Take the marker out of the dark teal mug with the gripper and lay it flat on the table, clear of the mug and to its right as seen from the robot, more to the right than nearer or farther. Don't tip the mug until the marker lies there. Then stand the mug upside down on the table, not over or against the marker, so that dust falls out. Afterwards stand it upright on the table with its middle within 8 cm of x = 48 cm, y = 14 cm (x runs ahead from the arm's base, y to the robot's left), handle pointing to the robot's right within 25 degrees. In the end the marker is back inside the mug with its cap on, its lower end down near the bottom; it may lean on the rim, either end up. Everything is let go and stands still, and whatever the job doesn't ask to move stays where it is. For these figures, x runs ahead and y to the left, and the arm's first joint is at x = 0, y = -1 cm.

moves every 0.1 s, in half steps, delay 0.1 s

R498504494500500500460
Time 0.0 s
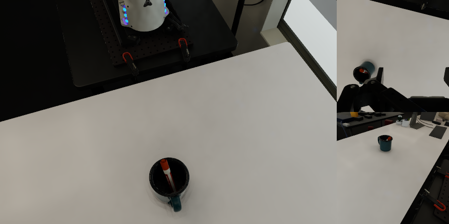C560 R527601397483598486582522553088e463541498

R497510488503500501460
R493522471506502501460
R489532454507502500460
R482548433510504501468
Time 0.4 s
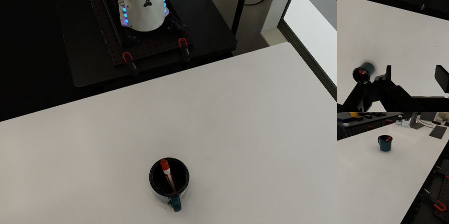C560 R527603396483598488582521552063e464540497

R475560416514504503477
R472574396517504503485
R470584381519504504494
R467594366523506506500
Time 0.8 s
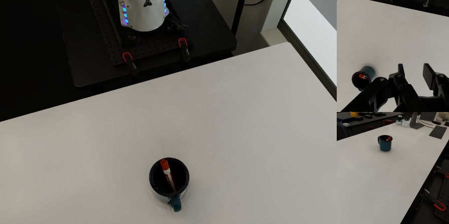C560 R524612386483598494584518551035e469536488

R468598353525506505500
R470602345528506506500
R471604340529506505500
R471606337529506505500
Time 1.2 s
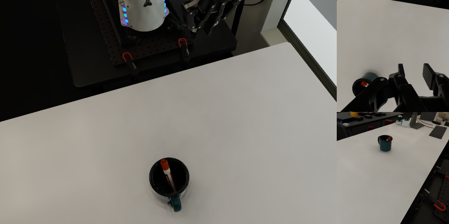C560 R518627368481598506586514549034e477532466

R472606334528506506500
R473606331527506504500
R473606331527506504500
R471606332528506506500
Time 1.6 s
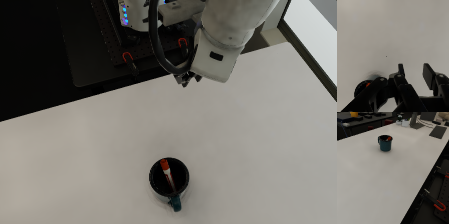C560 R512646344481596521588508546034e486538434

R468606335530506506500
R470600342530506506500
R471596347528506506500
R475584361525506505500
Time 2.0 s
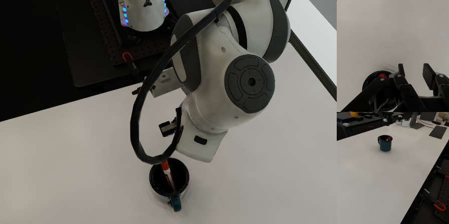C560 R508660326480592533590504543034e490551410

R480574375521504503500
R484558393518504502500
R489548407516502502500
R493532428512502500500
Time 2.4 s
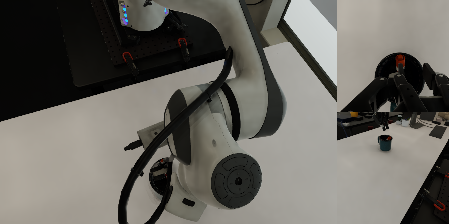C560 R503673310479588543591502541034e492575391

R498522442509502499500
R500508460
R500500471
R501494480
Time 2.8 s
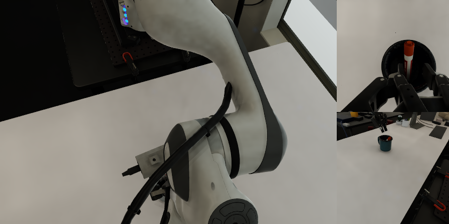C560 R503677305479586546592501540034e493589385

R501490487
R499490491
R498490494
R500492493
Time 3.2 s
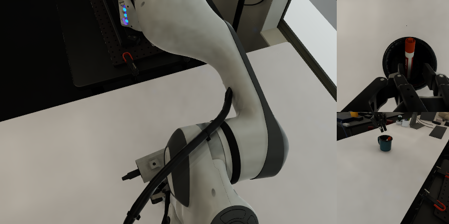C560 R503677304479586547592501540034e493593384

R500494493
R501496494
R501498497
hold
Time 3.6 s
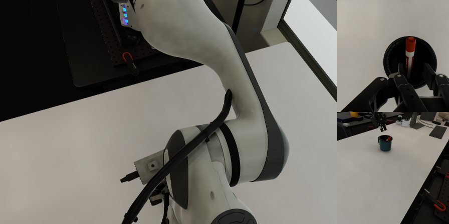C560 R503676303480586547592500540034e493595384

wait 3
R499506506
R498514511
R494534520
R491552530500502500500
R487566542498504501500
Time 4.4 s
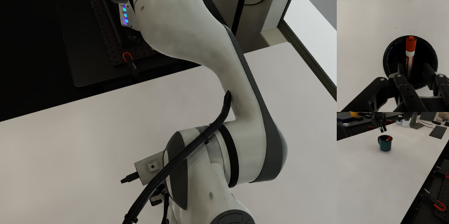C560 R503679303480586547592500540034e493595384

R484568552498506501500
R485558553498506501500
R488544554498506501500
R494526545498506501500
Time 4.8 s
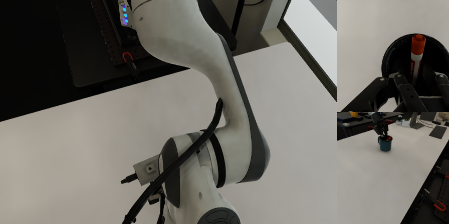C560 R500692308480586548592500540034e492592384

R496512538
R500500529
R502494521
R502490518
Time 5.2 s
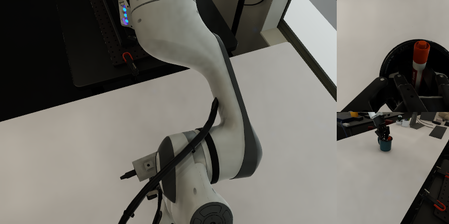C560 R500695310480585548592500539034e492590385

R503492515
R503492515
R502494513
R502496518499504498466
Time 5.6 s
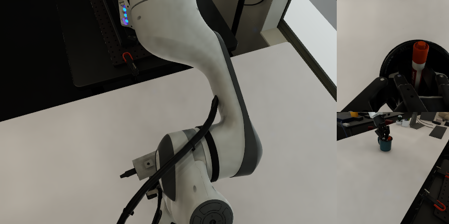C560 R500693309480586546592501539034e492587385

R500502522502502499466
R500508522504500499470
R500514519504500499479
R502514513503500501483
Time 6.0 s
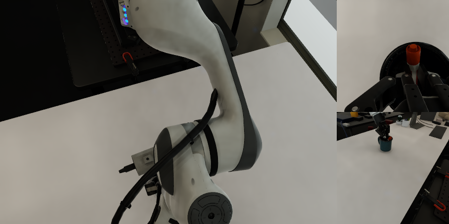C560 R500691311481587546593500538018e491584386

R501514509503500501483
R502514506503500501483
R501514504
R501514504
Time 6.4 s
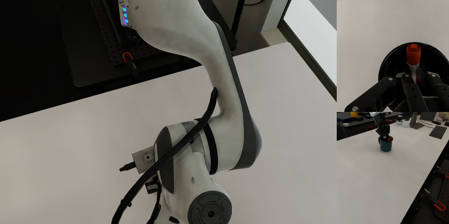C560 R500692312481587547593500537017e491583387

R499512503
R499512503
R499512503
R499512503
R499512503
R499512503
R499512503
R499512503
R499500506
R498488508
R495452515
R493418519
R484378520498502501490
R477348520497504502490
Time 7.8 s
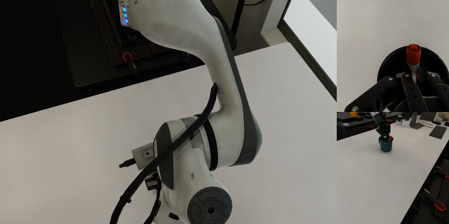C560 R500688313481586547593500537017e490580388

R457358507485514503490
R437382496476524504490
R405436472459540508490
R378480453448554508490
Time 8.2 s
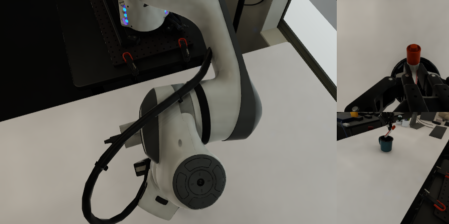C560 R494671313484590541595504530017e487567395

R362512440439562509490
R356526434434568510490
R363540434432568509490
R373548435432566509490
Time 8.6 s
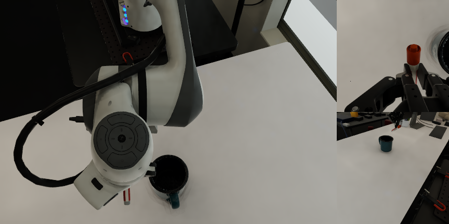C560 R473674303488598515599513495017e480559400

R387570438436562509490
R395588440439560509490
R408604441444554510490
R416616438450548511490
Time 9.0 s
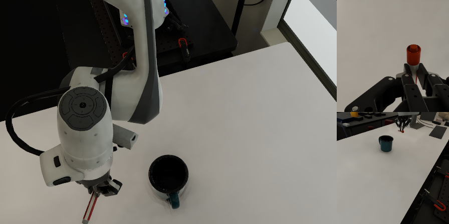C560 R455687295485598486590508457017e477559400

R437610441462536511490
R454598442469526511490
R472568447481514510490
R484544446488504508490
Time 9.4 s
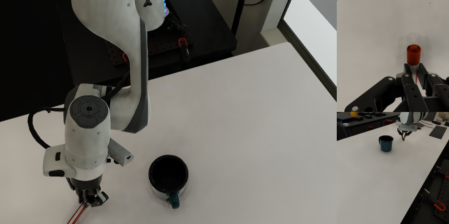C560 R446705293478594472579500438017e479569393

R491520446493498507490
R492514452497498507490
R492514455497496507490
R493514457498496508490
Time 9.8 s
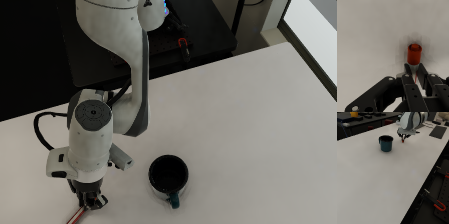C560 R445708292477592470577498436017e480573391

R493514457498496508490
R494514458498496508490
R492514459500496507490
R494514461500496507490
